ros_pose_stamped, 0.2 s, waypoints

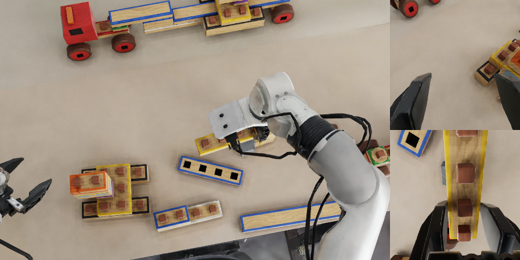R 342 -125 88, 1 0 -100, 97 22 1, 31. L 287 281 120, 65 -56 -51, -65 -76 0, 62. Camera 70 17 929, 31 -3 -95, -10 -100 0
right_pose: {position: {x: 0.3416, y: -0.1245, z: 0.0885}, orientation: {x: 0.623, y: 0.782, z: 0.002, w: 0.003}}
right_gripper: {position: 0.0309}
left_pose: {position: {x: 0.2870, y: 0.2815, z: 0.1200}, orientation: {x: 0.814, y: -0.302, z: 0.465, w: 0.172}}
left_gripper: {position: 0.0616}

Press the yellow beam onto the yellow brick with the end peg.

right_pose: {position: {x: 0.3390, y: -0.1246, z: 0.0834}, orientation: {x: 0.622, y: 0.783, z: -0.002, w: -0.001}}
right_gripper: {position: 0.0000}
left_pose: {position: {x: 0.2869, y: 0.2816, z: 0.1200}, orientation: {x: 0.814, y: -0.303, z: 0.465, w: 0.172}}
left_gripper: {position: 0.0618}
